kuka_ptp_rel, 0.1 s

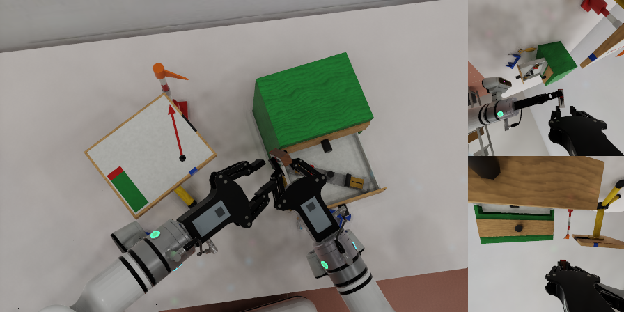R joints -8 115 24 61 46 71 -28, 336 -98 222, 92 33 21, -33 94 -2, 14. L joints -9 -96 137 103 62 10 -243, 308 -59 264, 43 -88 -21, 84 30 46, 31. Camera 171 13 935, 25 -6 -97, -23 -97 0

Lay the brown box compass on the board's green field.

R: PTP_REL {A1 -0.11, A2 -0.01, A3 0.16, A4 0.08, A5 0.16, A6 0.02, A7 0.04}
R: GRIP(0.0)
L: PTP_REL {A1 -0.01, A2 -0.07, A3 -0.05, A4 -0.05, A5 0.30, A6 0.03, A7 -0.28}
L: GRIP(31.0)
